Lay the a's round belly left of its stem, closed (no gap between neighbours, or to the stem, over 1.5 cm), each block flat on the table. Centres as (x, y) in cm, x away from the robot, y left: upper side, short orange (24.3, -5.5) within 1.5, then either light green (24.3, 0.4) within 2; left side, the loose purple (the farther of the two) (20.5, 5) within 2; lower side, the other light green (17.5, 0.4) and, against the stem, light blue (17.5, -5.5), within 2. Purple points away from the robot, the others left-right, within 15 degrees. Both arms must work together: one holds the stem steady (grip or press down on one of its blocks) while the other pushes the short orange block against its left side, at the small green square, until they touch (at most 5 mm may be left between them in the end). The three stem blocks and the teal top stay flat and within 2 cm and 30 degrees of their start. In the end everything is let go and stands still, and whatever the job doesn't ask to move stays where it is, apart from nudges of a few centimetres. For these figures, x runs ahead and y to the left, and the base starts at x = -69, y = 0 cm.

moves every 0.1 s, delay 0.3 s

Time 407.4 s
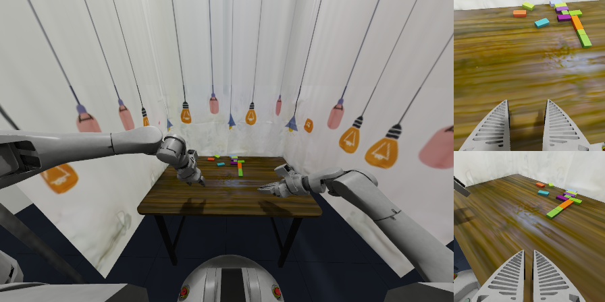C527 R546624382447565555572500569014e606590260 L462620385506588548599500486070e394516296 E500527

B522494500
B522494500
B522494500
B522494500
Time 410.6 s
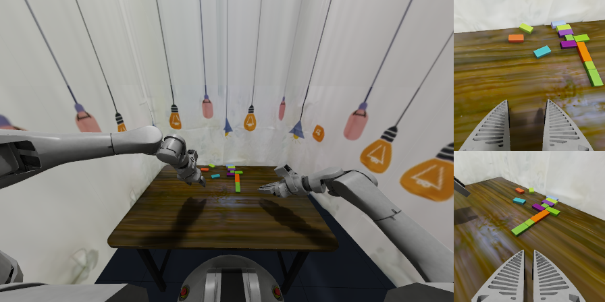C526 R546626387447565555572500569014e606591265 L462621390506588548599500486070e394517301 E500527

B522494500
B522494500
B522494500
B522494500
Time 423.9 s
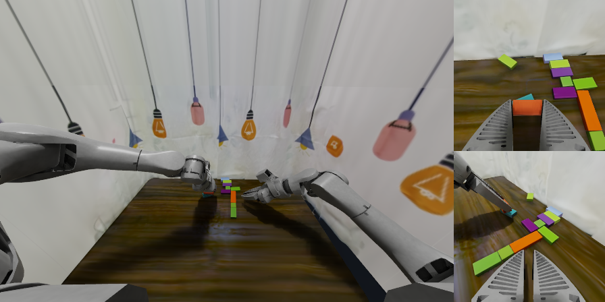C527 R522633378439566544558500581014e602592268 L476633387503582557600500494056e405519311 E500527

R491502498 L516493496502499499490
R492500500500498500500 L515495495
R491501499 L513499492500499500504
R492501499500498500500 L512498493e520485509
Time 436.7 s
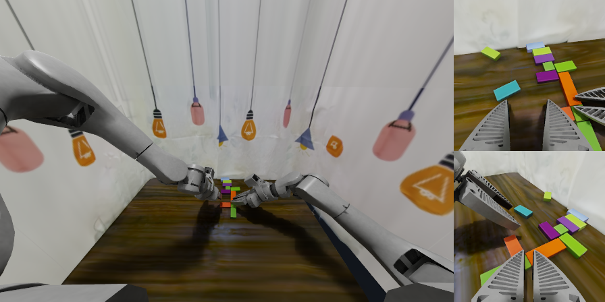C527 R509639376436567537550500587014e598593272 L482635380510582556599499483070e428495317 E500527

R499491500 L502502513
R499491501 L502502513499498500500
R499492500 L502501511499498500500
R502491500 L503501511500498501500
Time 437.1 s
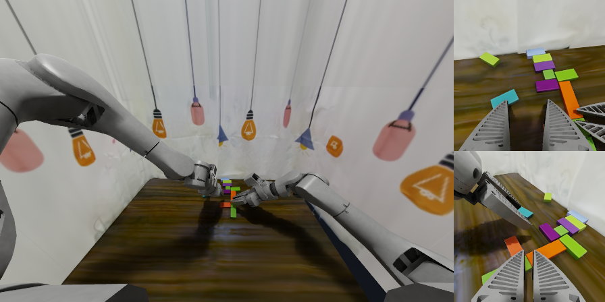C527 R508637376436567537550500587014e598593272 L484635385509582557599500485070e430496318 E500527

R505490499500501500500 L504502511500498501500
R507489499 L503502513
R507490498 L502502513499498501500
R507492498500501501500 L503501513499497500500
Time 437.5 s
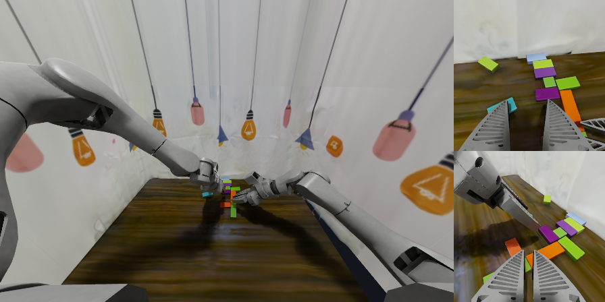C527 R509634376436567538550499586014e598593273 L486635391507582557599499489070e433497319 E500527

R507492497 L504501513
R506494497500501500500 L503502510500498501500
R509495497500502500500 L503502510
R512496497500503501500 L503502512500498501500
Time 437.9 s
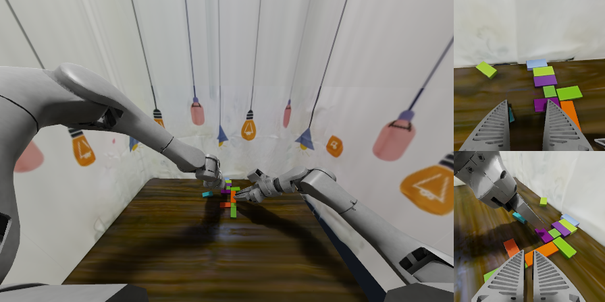C527 R512631376436566539552499586014e600592272 L487635397505582557600499492070e436499321 E500527

R514497496 L503501513
R514498496499502501500 L504501513499498500500
R513496496500502501500 L503502513
R512496496500502501500 L504502513500498500500
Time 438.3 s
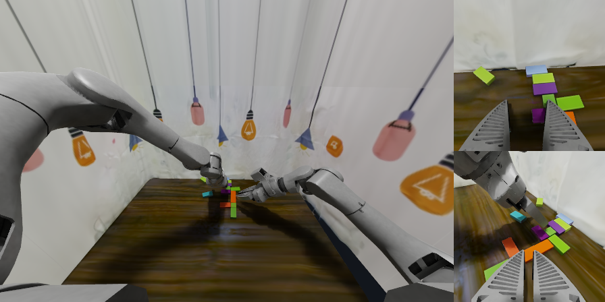C527 R517630376437566541554499584014e601592270 L489635402504582558600500494070e439501322 E500527

R510497496 L503502510
R511498497500502500500 L504501510499498501500
R512498496 L503501512
R513500496500502501500 L503501513500498501500
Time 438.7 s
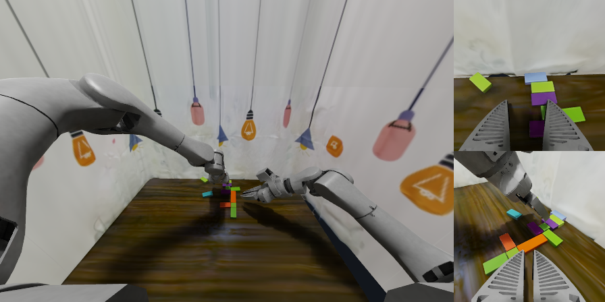C527 R522629375438566543557500582014e603592266 L491636408503582558600499497070e442502323 E500527

R513500496500503501500 L503502512500497500500
R512500495 L504502512
R511500496500502500500e509495491 L502502511499498501500
R510499496 L503501510
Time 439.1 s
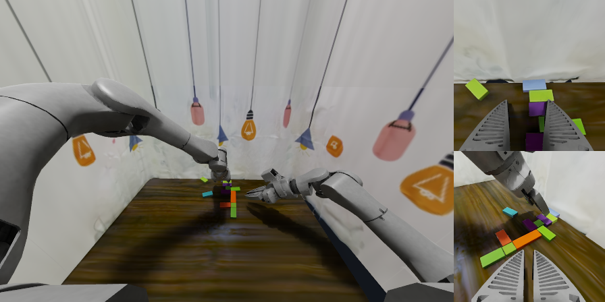C527 R527628375439565546560499580014e605591263 L492635412501582557600499499070e446504323 E500527

R508499498 L502501506e501508502
R506499498500501501500 L501502505500499501500e500508502
R506499498 L498504506
R507501498500502501500 L500503507500498501500
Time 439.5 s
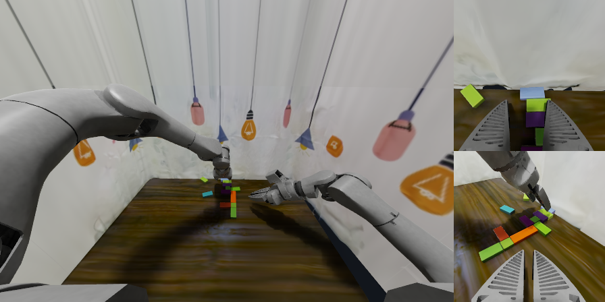C527 R532629374441565547562499579014e608590260 L494635417500582557600499501070e449507324 E500527

R507501498 L502502506
R505500497 L501503505
R504499498 L500502505
R504499498500501501500 L502502504499499500500
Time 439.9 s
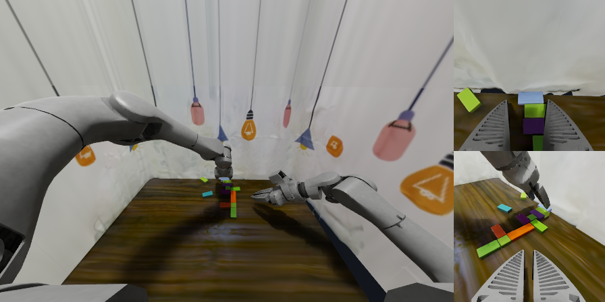C527 R535629374442565549563499577014e608590258 L495636420499582558600500503070e450509325 E500527

R504499499 L502502503
R503499498 L502502503
R503498499 L502501503
R503499498500501501500 L502501503499499500500
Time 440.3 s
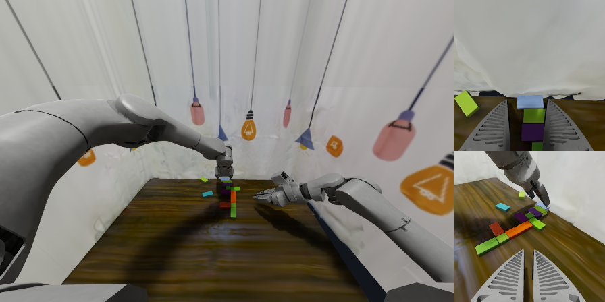C527 R538630373442565549565500576015e609590256 L495637423498582557600500504070e453511325 E500527

R504500499 L502502503e500507501
R503500499 L501502503e500507501
R503498499 L497504502
R504499498500501500500 L497502504500499501500
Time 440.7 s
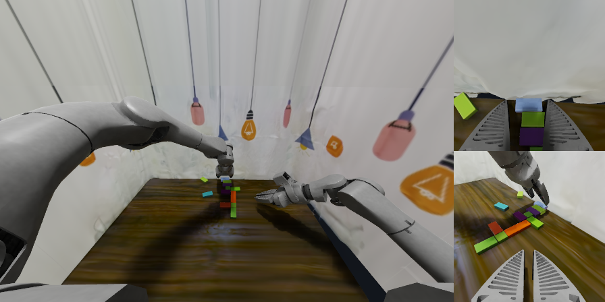C527 R539630373442565550565500576015e609590254 L497636424498582557600499505070e454513325 E500527

R504499498 L500502504
R503499499 L500502503
R502499499
R501498499
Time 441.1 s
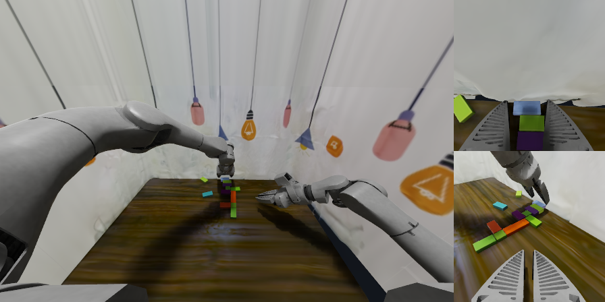C527 R541630373443565551566499575015e609590253 L497637426497582557600500506070e455514325 E500527

R500498499
R499498500
R499498499
R499498499
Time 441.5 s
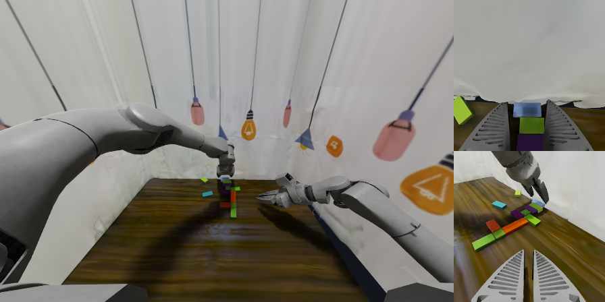C527 R542630373443565551566500575015e610590253 L497637426497582557600500506070e456515325 E500527

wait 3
L500502500
L500503501
L500505500
L499506500
L499504500
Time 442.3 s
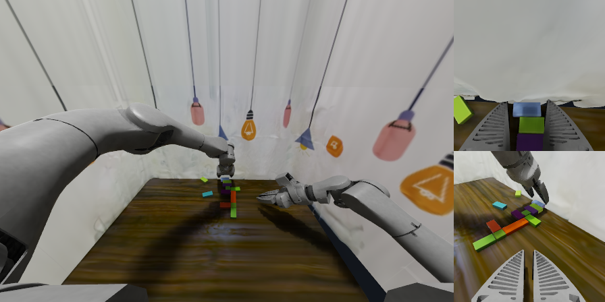C527 R542630373443564551566500575015e610589253 L497638427497582557600500506070e456515325 E500527

L498504501
L498504501
L498505501
L498505501
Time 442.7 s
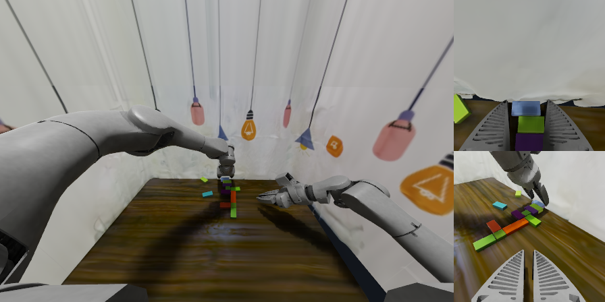C527 R541630373443564551566500575015e610589253 L497639426497582556600499506070e456517325 E500527

L498505502
L498505502
L498503502
L498500502
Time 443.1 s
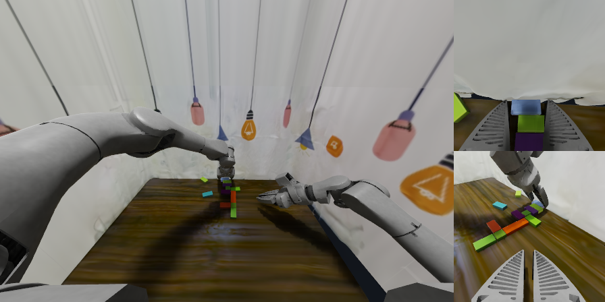C527 R541630373443564551566500575015e610589253 L497642426497583556600500506070e457518325 E500527

L498499503
L499499502
L499499502
hold
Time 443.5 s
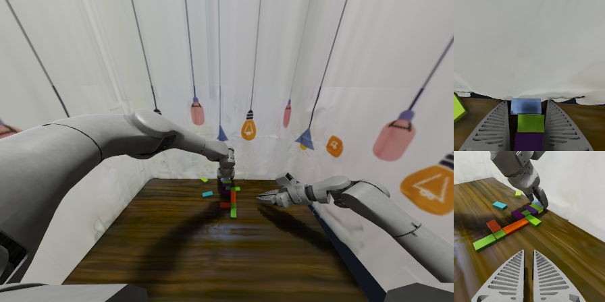C527 R541630373443564551566500575015e610589253 L497642426497583556600500506070e457518325 E500527

hold
L499500500500499500478
L499500500500499500478
L499500500500499500490
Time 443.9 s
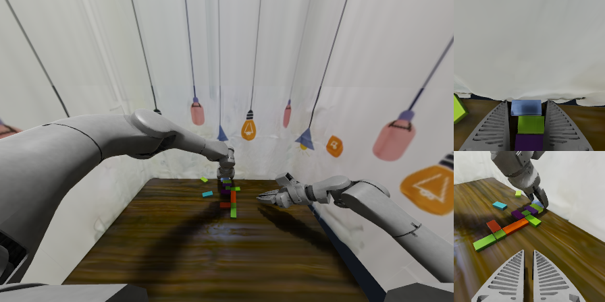C527 R541630373443564551566500575015e610589253 L497642426497582557600500506070e457518325 E500527

L500500500500499500493
L500500500500500500493
L500500499500500500493
L500494500
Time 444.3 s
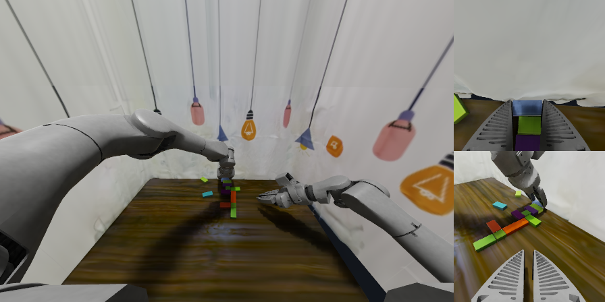C527 R541630373443564551566500575015e610589253 L497642427496582557600500506056e457518325 E500527

L500488500
L499484501
L499486500
L499488495
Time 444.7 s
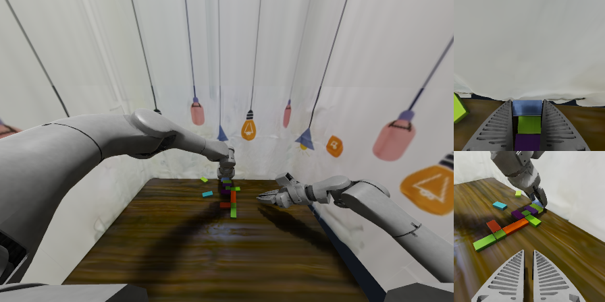C527 R541630373443564551566500575015e610589253 L497641426496582557600500507056e457518325 E500527

L499489490
L498488490
L498487491
L498489493
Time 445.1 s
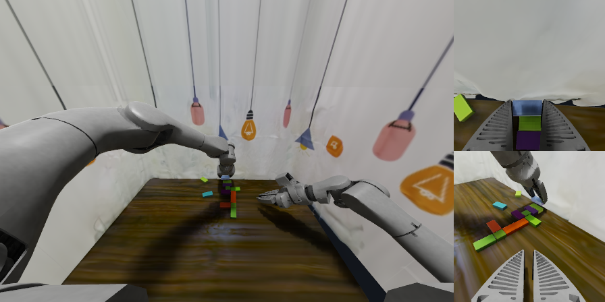C527 R541630373443564551566500575015e610589253 L497636424496582557600500506056e455513325 E500527

L499493491
L499497488500501500490
L498498487
L496498488501500500504
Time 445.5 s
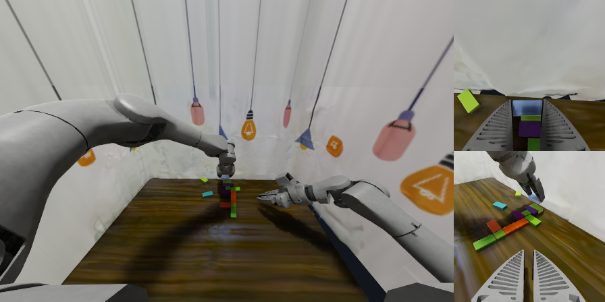C527 R541630373443564551566500575015e610589253 L497633420496582557600500506056e451509325 E500527

L497497488
L497498487501501500490
L497497487
L497498492500500500504
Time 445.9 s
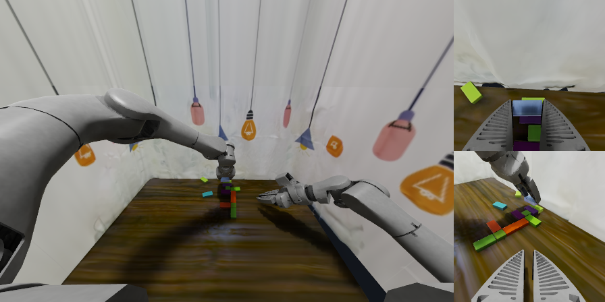C527 R541630373443564551566500575015e610589253 L497633415497583556600500505056e448507324 E500527

L498498493
L498498490501500500490
L498498487e500490497
L497498487500501501504e501489497
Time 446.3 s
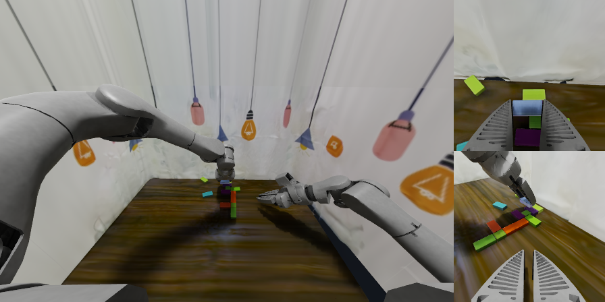C527 R541630373443564551566500575015e610589253 L496633409498583556600500505056e445505324 E500527

L501496487
L501497487501501500490
L498498487
L498498492501500500504
